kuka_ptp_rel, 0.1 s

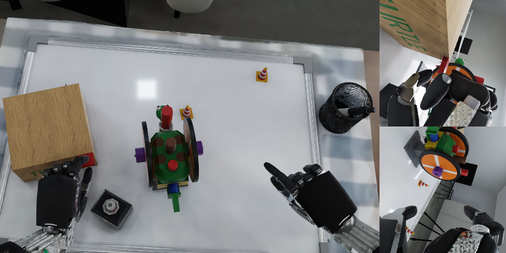R joints -59 -69 61 -105 31 9 -35, 364 -109 180, 55 77 -32, 1 38 93, 67, tips 13 -2 148, -3 85 143, -6 41 89, -15 37 86, -37 37 81. L joints -22 52 -40 -107 -17 38 54, 362 226 91, 79 -56 -26, 35 7 93, 29, tips 42 20 135, 56 72 124, 45 47 85, 53 47 79, 68 35 63. Camera 133 65 881, 39 -3 -92, 12 -99 8

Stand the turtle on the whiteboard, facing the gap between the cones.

R: PTP_REL {A1 -2.62, A2 1.23, A3 -0.25, A4 -0.81, A5 -3.02, A6 1.32, A7 6.63}
R: GRIP(56.8)
R: SET_index({index_x 0.1, index_y -2.0, index_z -0.1})
L: PTP_REL {A1 2.58, A2 1.23, A3 1.68, A4 -1.70, A5 -1.86, A6 -1.63, A7 0.06}
L: GRIP(35.3)
